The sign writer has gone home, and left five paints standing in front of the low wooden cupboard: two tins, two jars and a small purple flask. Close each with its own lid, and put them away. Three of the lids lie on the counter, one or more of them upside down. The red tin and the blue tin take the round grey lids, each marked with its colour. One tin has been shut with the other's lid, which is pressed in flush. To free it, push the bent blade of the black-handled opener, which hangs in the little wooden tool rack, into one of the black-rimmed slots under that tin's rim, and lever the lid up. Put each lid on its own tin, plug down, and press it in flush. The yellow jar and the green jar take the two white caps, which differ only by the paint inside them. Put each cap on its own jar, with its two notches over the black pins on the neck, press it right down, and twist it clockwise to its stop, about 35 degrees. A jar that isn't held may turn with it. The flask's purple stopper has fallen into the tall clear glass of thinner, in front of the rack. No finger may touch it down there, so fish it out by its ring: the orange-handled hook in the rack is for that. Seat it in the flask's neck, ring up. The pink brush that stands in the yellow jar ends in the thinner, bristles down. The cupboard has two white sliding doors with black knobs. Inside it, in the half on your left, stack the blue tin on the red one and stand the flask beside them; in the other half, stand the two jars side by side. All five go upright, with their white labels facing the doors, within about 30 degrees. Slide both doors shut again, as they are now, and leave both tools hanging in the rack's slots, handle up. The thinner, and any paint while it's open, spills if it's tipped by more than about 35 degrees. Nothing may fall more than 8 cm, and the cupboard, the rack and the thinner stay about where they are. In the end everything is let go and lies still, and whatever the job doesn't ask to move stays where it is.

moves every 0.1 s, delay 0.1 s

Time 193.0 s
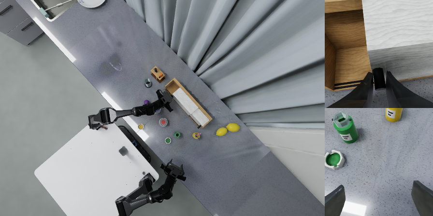C585 R523795193533574558587500451069 L518810301563565543557499418014

L518502476
L517502478
L517501478
L511501484
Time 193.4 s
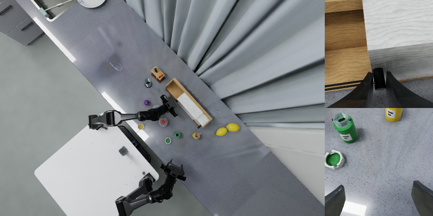C585 R523795193533574558587500451069 L525810293563565543557498418014

L509501488
L508502490
L508501490502501501490
L506501492
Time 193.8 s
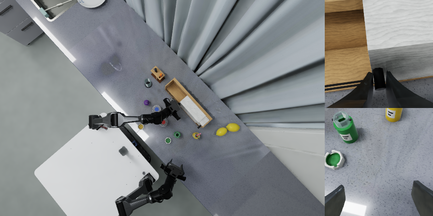C585 R523795193533574558587500451069 L530810288563564543557498418014

L505501493502502502490
L505501494502502502490
L505501493502502502490
L505501493502503502490
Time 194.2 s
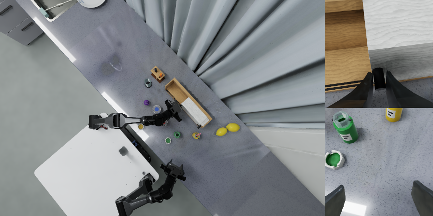C585 R523795193533574558587500451069 L532810285563564543557498418014

L504501495502503501490
L502501497502503502490
L500501498502502502490
L500501499503502502490
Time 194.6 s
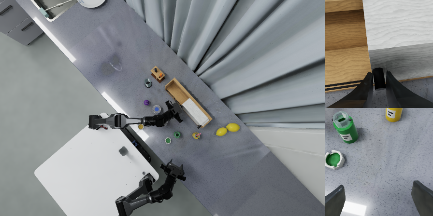C585 R523795193533574558587500451069 L533810284564565542557497418014

L500501499503502501490
L500501499503502501490
L500501499502502501517
L500501500502502501517
L500501500502502501513
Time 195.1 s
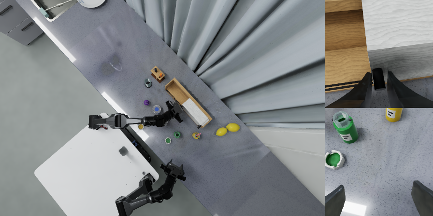C585 R523795193533574558587500451069 L534811284564564542556498417023

L497497501
L496492501
L497491501
L497491501
